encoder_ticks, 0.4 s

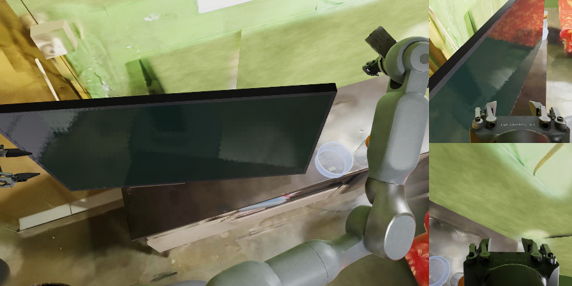R joints 3 12 1 64 -24 -36 -76, 499 -806 557, 59 -40 -71, 22 -76 61, 58. L joints 106 18 -84 -106 -64 38 59, 445 163 520, 23 -65 -72, -96 -25 -8, 61. Camera 4 -190 1286, 43 -12 -89, -27 -96 0
2082,2185,2063,2778,1775,1637,1178,58,3257,2250,1092,841,1315,2481,2716,61

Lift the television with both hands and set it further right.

2684,2213,1457,2817,1794,1653,1052,59,3188,2427,1149,992,1304,2429,2845,60
